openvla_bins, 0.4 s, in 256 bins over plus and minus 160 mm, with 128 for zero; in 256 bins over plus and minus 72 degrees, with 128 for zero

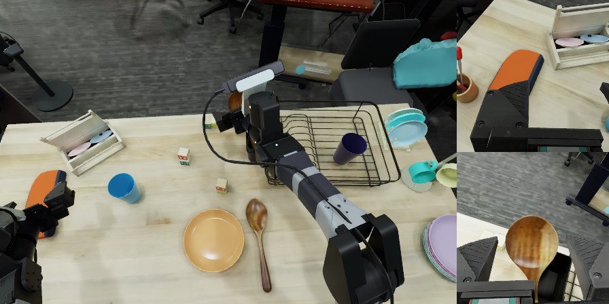R 31 -146 727, -28 -58 77, 92 -40 4, 91. L -455 99 585, -42 -48 77, 88 -41 22, 93. Camera 777, 0 -47 -88

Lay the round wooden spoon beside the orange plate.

127 127 127 129 128 128 235 128 128 128 128 128 128 255
